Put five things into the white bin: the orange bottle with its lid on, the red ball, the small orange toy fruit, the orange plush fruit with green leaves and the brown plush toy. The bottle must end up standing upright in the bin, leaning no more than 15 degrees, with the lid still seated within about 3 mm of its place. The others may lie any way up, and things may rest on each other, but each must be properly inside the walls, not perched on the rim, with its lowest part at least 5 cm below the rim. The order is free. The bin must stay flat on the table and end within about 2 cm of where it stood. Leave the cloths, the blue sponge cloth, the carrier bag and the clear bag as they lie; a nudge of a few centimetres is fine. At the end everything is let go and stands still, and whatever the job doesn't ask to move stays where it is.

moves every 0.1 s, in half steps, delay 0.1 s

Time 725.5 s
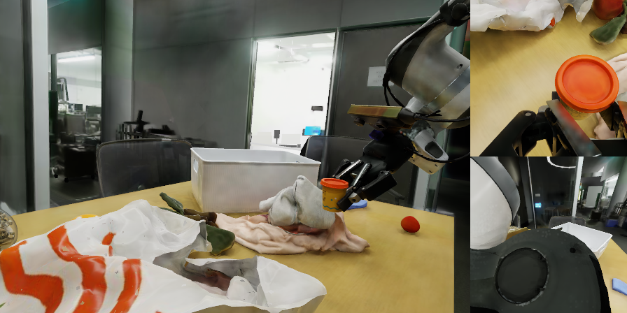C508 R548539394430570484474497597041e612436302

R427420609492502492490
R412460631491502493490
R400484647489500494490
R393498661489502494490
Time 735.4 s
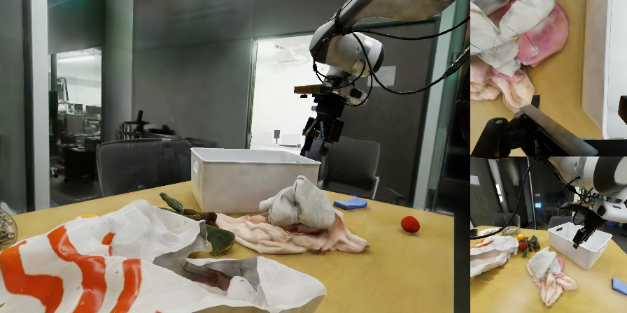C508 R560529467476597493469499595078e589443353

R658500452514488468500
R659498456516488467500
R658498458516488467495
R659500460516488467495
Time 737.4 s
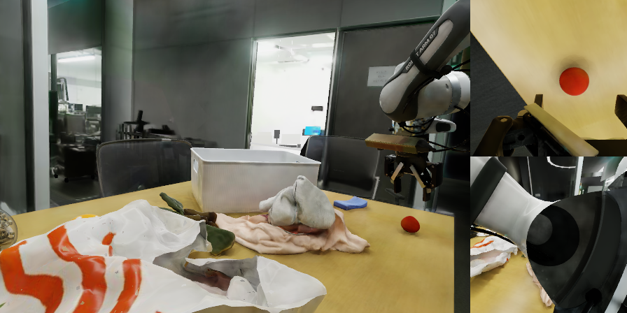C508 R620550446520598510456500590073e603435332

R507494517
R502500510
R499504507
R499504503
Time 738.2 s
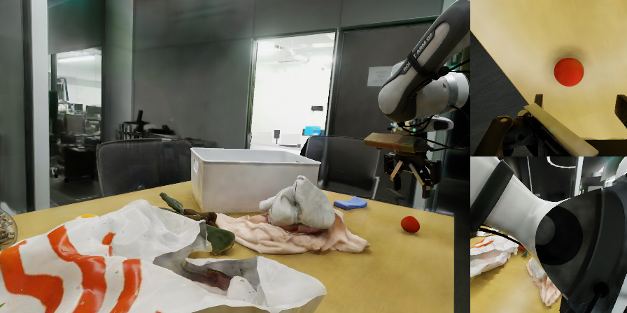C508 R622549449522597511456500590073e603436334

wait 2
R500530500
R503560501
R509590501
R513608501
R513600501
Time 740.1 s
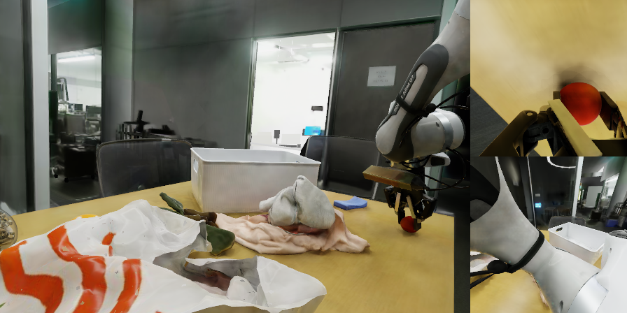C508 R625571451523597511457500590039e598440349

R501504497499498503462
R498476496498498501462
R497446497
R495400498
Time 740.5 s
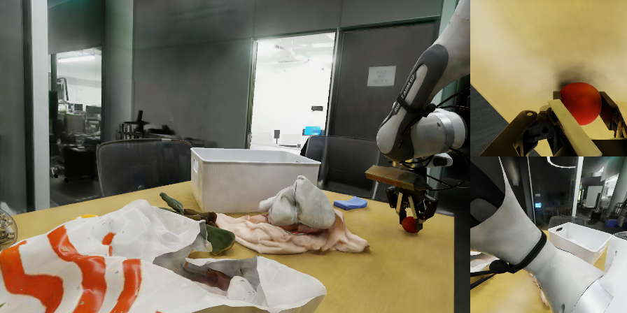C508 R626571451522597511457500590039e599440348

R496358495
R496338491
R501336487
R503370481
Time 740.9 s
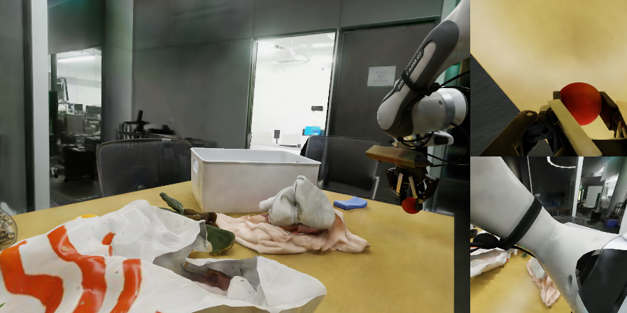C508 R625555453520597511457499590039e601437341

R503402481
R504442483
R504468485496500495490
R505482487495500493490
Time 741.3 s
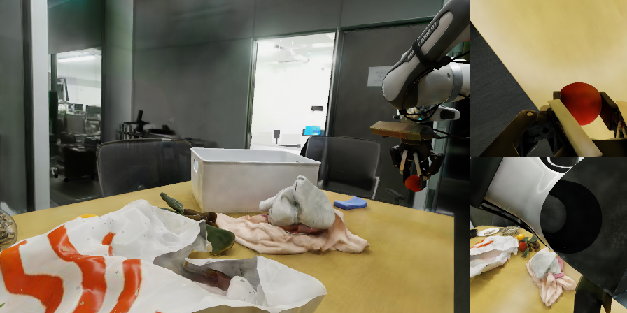C508 R624542452519597512456497590039e604435333

R505486487495500493490
R506486489495500493490
R504484490497500493490
R503484492
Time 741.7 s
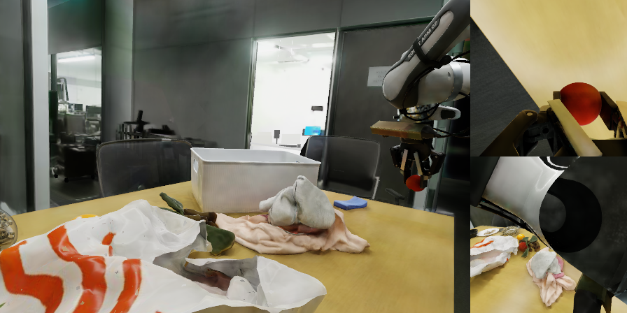C508 R625542451520597511456499590039e604435332

R500486496
R498490496
R499496498
hold
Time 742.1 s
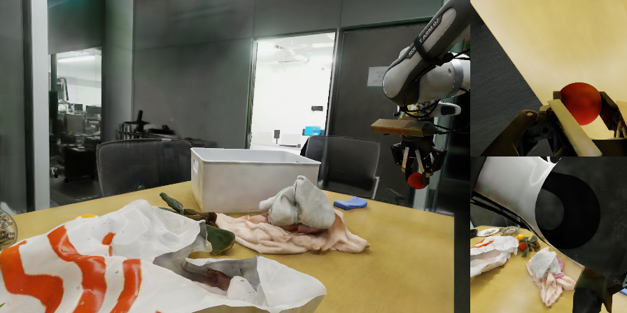C508 R625540451522597511455500589039e604435331

hold
hold
hold
hold
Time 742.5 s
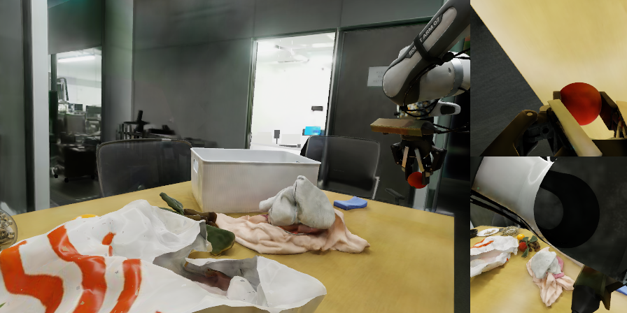C508 R625540451522597511456500590039e604435331

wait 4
R485476511501502502490
R471448523503504501490
R438420548507506501490
R408402570509508501490
R379418589510510502490
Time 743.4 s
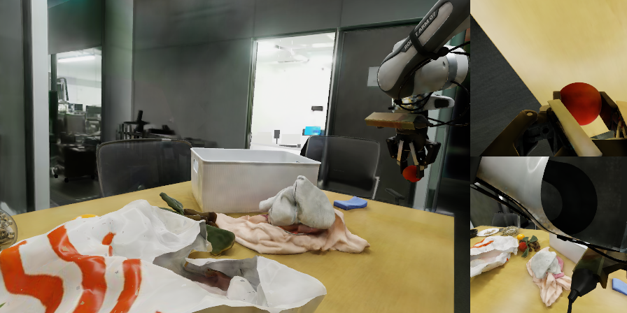C508 R621534454523597512458498591039e603435331

R362442600508510503490
R355474610505510502490
R354498617503512503490
R354508621503512501490
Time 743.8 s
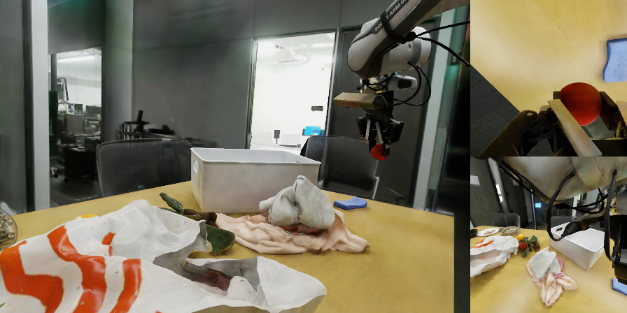C508 R601523466523596518461492592039e598436337

R354508626505512502490
R354504626505512502490
R354502626505512502490
R352500626505512502490
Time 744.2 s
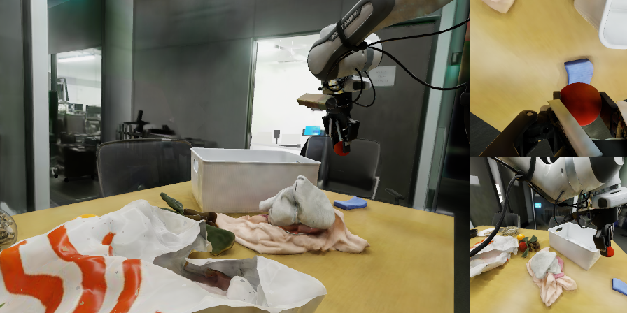C508 R579524480524595520466489593039e588442351

R350500627505510502490
R351514629507510501490
R351526631507510501490
R379572619503508501490
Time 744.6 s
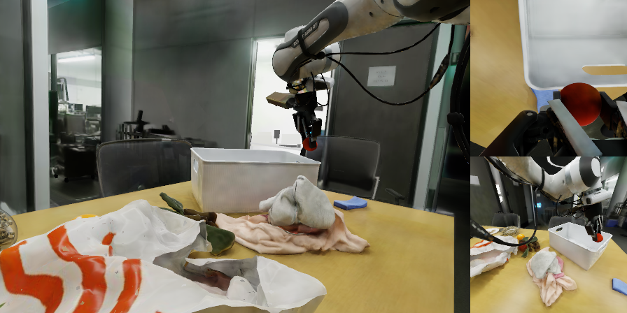C508 R558524495525594523470485594039e577453365

R407614609498506501490
R449650589494504501490
R477670573494502501490
R499658559
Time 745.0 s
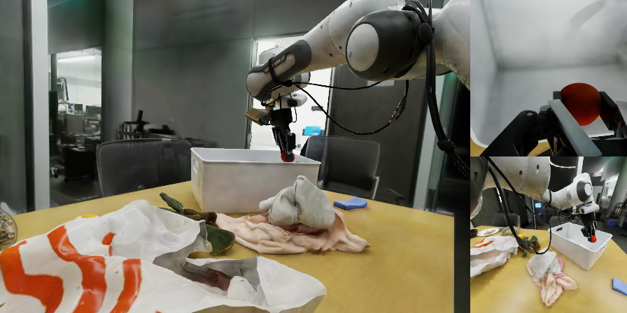C508 R546540507528594521473487595039e569471379

R506640550
R504606544501498506490
R500582537501498508490
R494558533504498509490
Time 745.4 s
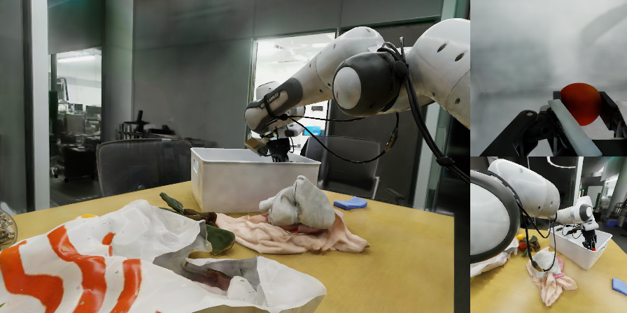C508 R549562511531594517474491596039e567484386

R491544530504496509490
R488532527504496509490
R488524523504498509490
R485516522504498509490
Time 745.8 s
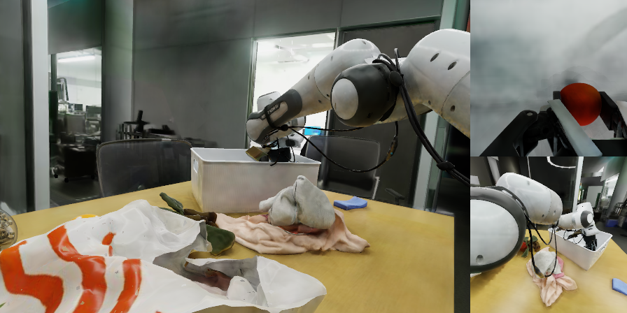C508 R551568513531593518474490596039e567487387

R484510520504498509490
R484508518501498508522
R486506517501498508522
R486506517501498508522
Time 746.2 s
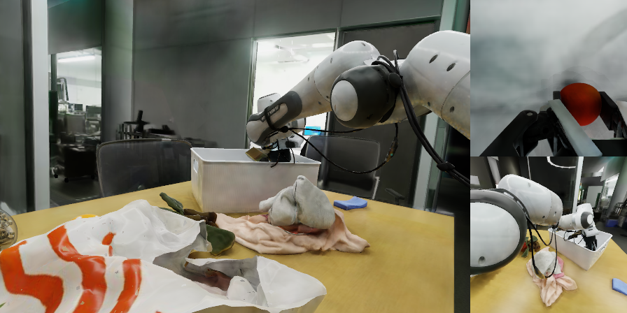C508 R551569513530593518474490596042e568488388

R487508514501498508515
R490506513501498506507
R493504509
R494502507
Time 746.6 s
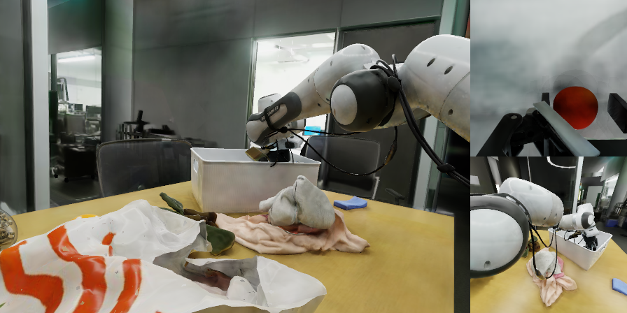C508 R549570515528594519475488596060e568490389

R497500503
hold
hold
hold
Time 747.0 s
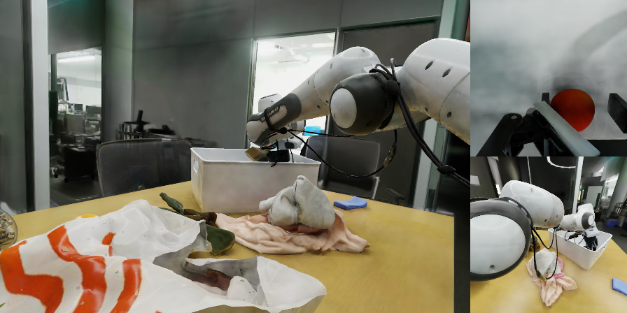C508 R549570515527594519474488596060e568491389

hold
hold
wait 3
R495472493
R489442489
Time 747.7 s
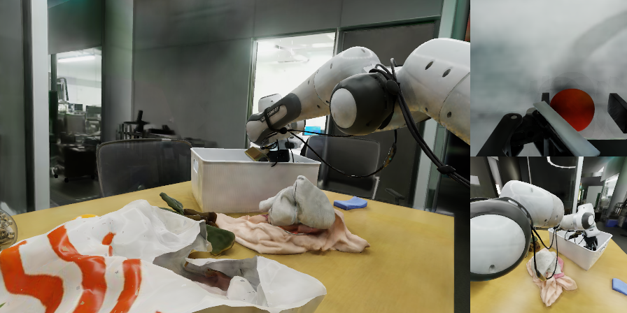C508 R549570516527594519473488596060e568491389

R479396481499498503500
R473358468
R467334453490490517500
R463326444486482532500
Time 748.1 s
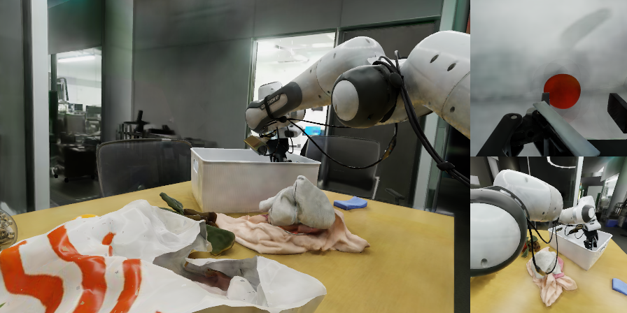C508 R546557516524595521472486595060e569486387

R460344428481474543506
R462364416479470548505
R451404386477464534507
R436438360477458518500
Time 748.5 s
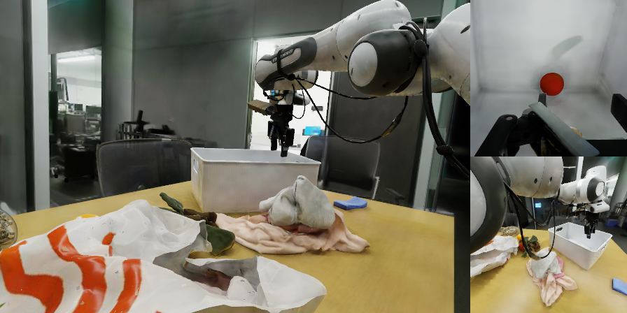C508 R538533510501598518463484591066e573474383

R419474335481456506505
R409498322480456500500
R413510316481458497505
R421514321485458496500
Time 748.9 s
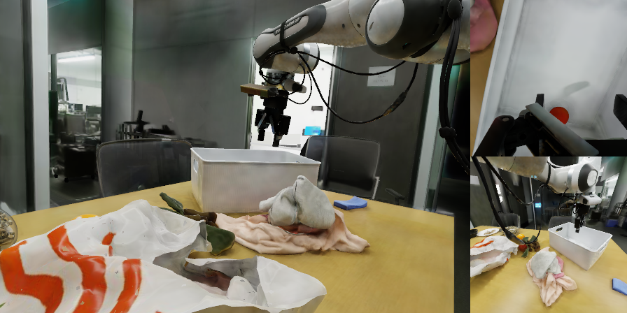C508 R524526492491599509444488582071e575462374

R430514326488458497505
R434512330488458497500
R437512333490460496500
R436510336490460498500
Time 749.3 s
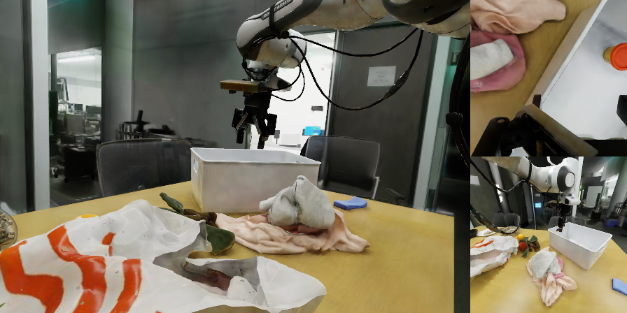C508 R509527469490600499427493568076e573453364

R435510337490460498504
R435510338490458498500
R434516341490458498506
R435520343488458498500
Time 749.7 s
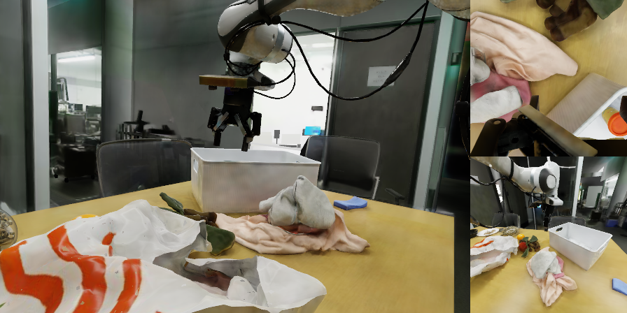C508 R495528447491599492413496550081e572449356

R437534347488458497500
R439544352488458497500
R446556364490462496500
R454562376490464496500
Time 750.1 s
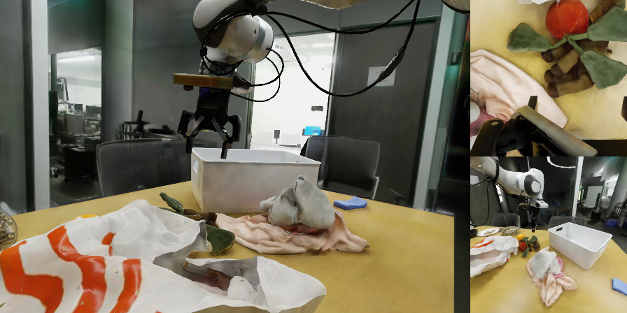C508 R481532425493599485404498529083e570447352

R466556406492472497500
R475550432495480498500
R486540458497488499500
R495532472497492499500
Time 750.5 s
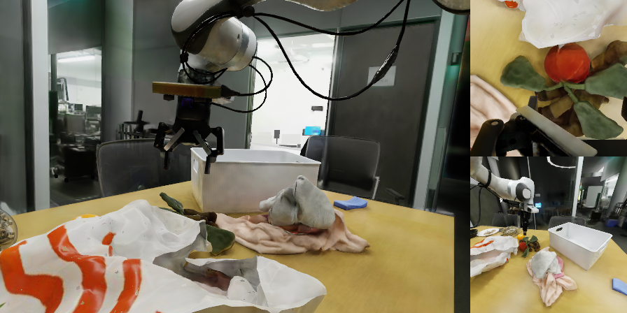C508 R474539411497598480401499514083e568447350

R502522484
R504516490
R506512493
R506512493
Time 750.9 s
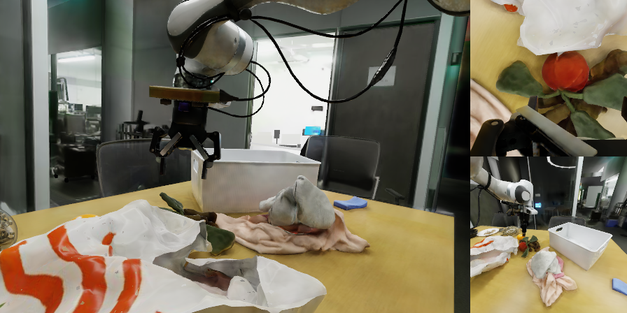C508 R473541409497598479401499510083e567448350

R506512493
R505510496
R505508496
R504504498
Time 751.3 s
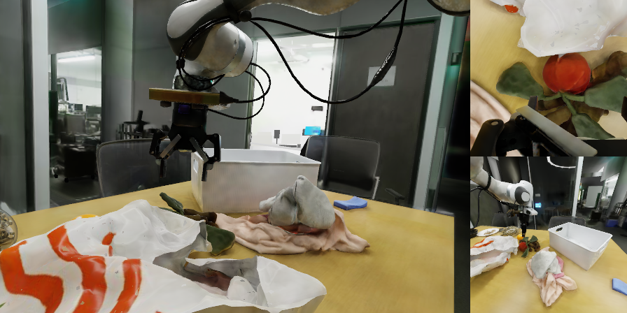C508 R473542408497598479401499510083e567448350

hold
R503498501
R503496501
R503496501
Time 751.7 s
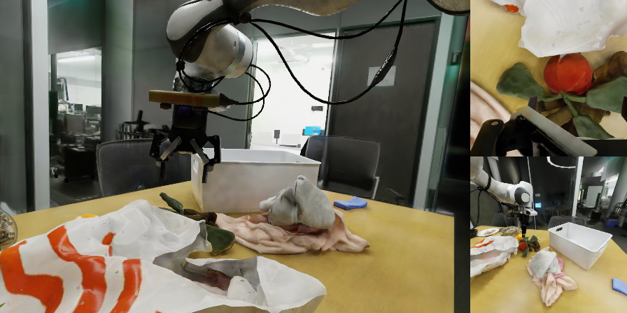C508 R473543408498598479401500510083e567448350

R502496499
R500496500
R499496498
R499496498
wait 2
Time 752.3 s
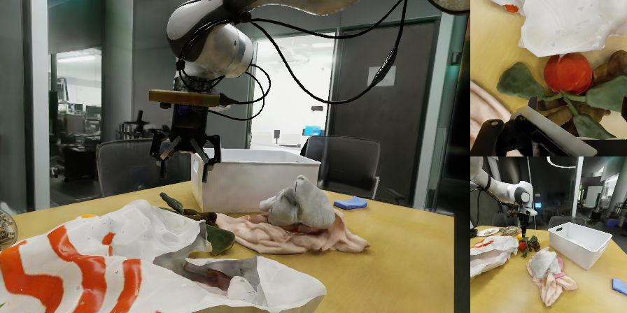C508 R473542408498598479401500511083e567448349

hold
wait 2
R502528495
R502554488500502500500
R499584483
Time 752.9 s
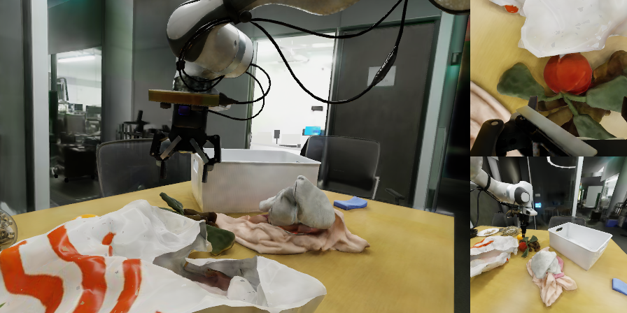C508 R473543408497598479401500511083e567448349

R498600479
R493602479
R492598482
R492580486
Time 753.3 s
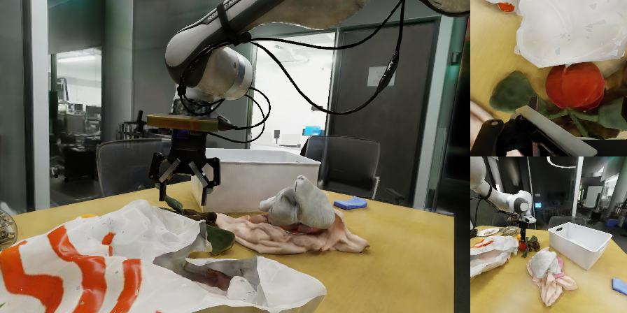C508 R474556404498598479401500512083e565448350

R492566491
R491548495
R492538497
R491530499
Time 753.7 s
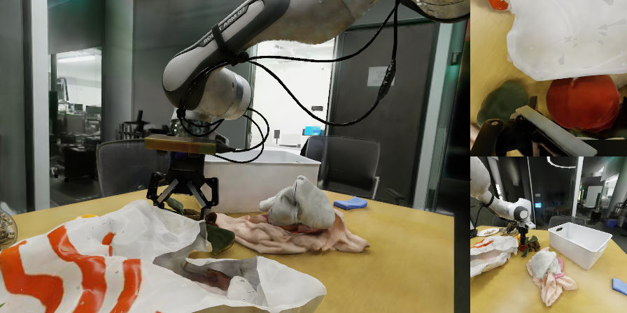C508 R474565402498598479401500512083e564450351

R491526499
R492520501500502500460
R492518501500502500460
R492514501500500500460
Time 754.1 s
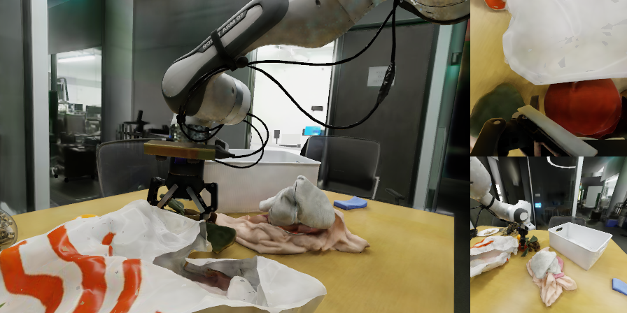C508 R474567402497598479401500513076e563450351

R492514501500500500460
R492514501500500500460
R492514501498500501460
R497502519498500501460
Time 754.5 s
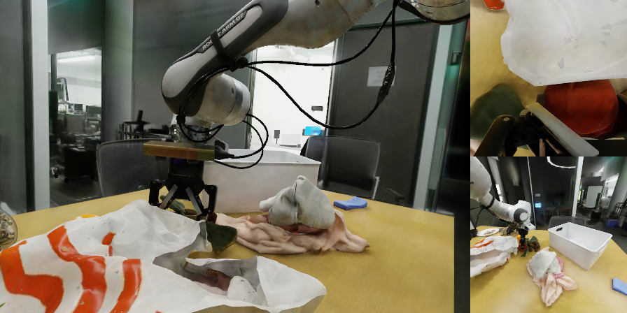C508 R474567402497598480401500513070e563451352

R502490536
R508476553
R511466563
R512438554
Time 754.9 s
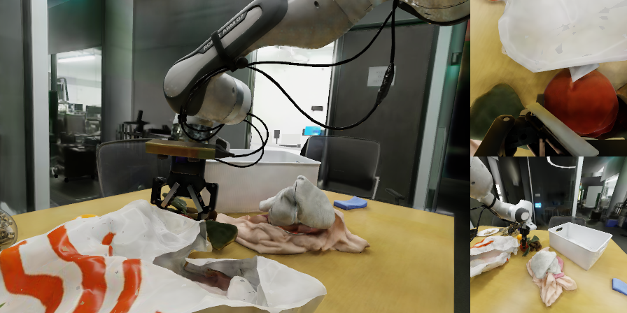C508 R474566406496598481401499515070e563451352

R509414542496492500490
R507384525496492500490
R505358511497492499490
R508368503497492499490
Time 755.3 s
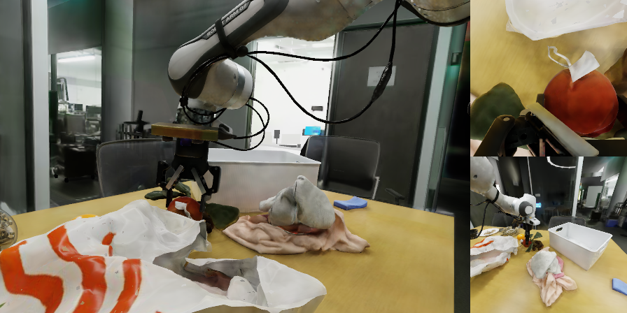C508 R474556412496598480401499516070e564451353

R511388500497494499490
R514428496497494499490
R514462496497496497490
R514482496497496497490
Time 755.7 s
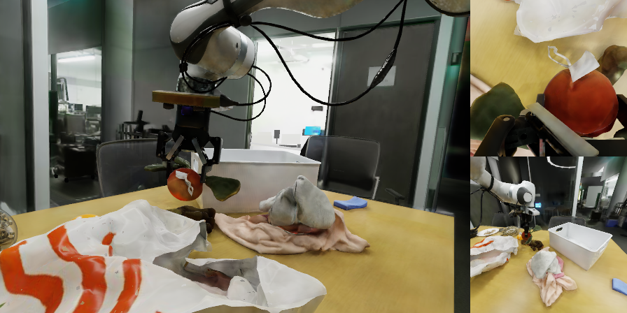C508 R474542413496598481401498514070e566448350

R514486496497496497490
R512486497497496497490
R512486497497496497490
R511486500
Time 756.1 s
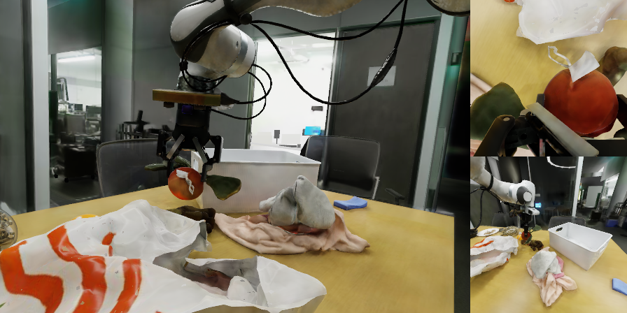C508 R474542412496598480401499514070e566448350

R508488503
R506492504
R503496501
hold
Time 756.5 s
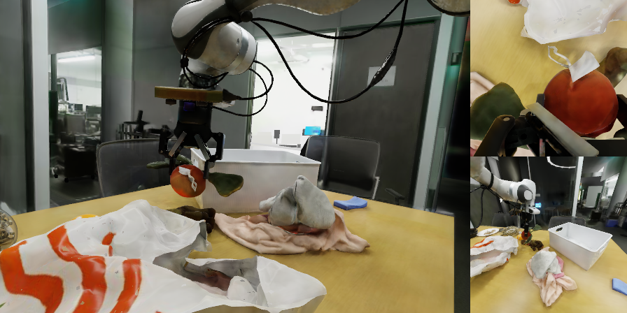C508 R475540413497598479401500513070e567448350

hold
hold
hold
hold
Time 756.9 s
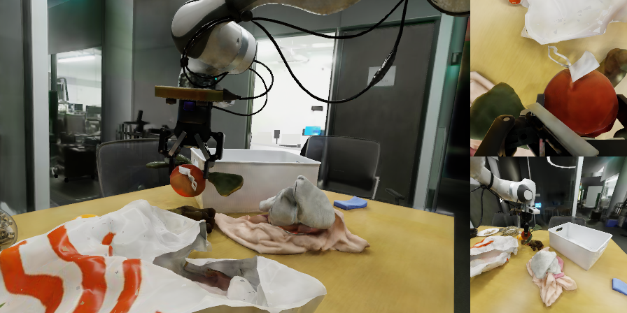C508 R475540412497598479401500513070e567448350

hold
hold
R512478519503504501490
R522454536503508503490
R540422568507516506490
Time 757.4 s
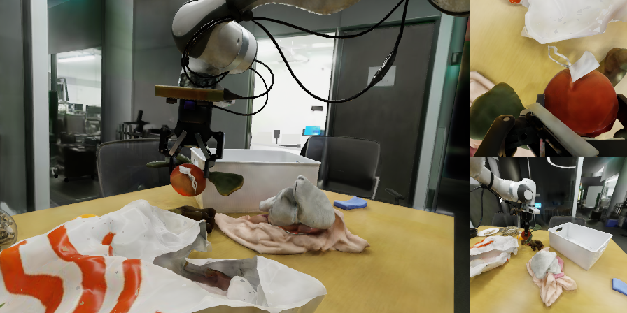C508 R476539413497598479401499513070e567448350

R555398592509522507490
R568400612510526509490
R573412625510530509490
R574444633510530509490
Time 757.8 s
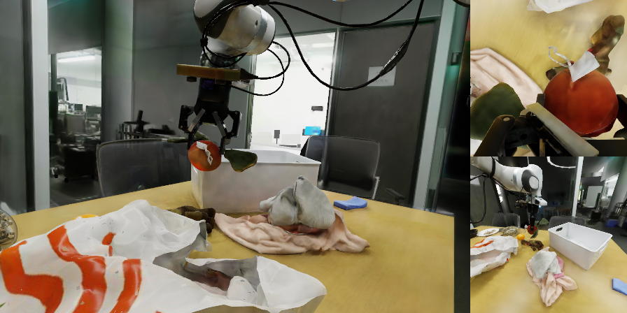C508 R484526427492599486403495522070e572446350

R574470638508530509490
R571490641508528509490
R567500647508526509490
R560506657509526511490
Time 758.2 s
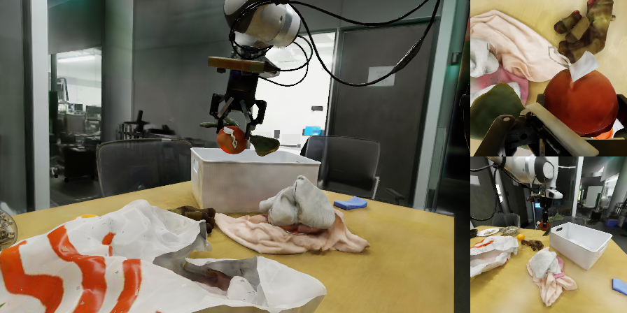C508 R500519447488599493407491536070e576446353

R558510662510526513490
R556510667511526515490
R557508669513524514490
R558508671514524513490
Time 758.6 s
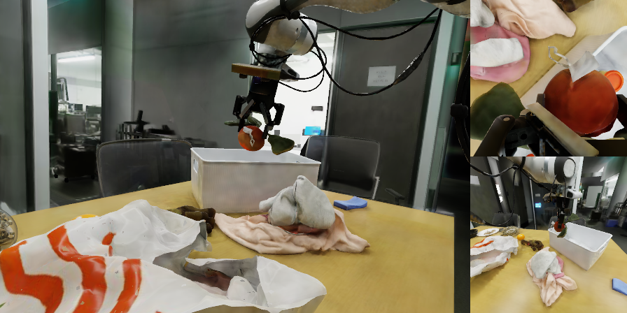C508 R513518468483599499413485548070e577450361

R559506673514524512490
R556522672514526513490
R553538671514528513490
R535584644508520508490
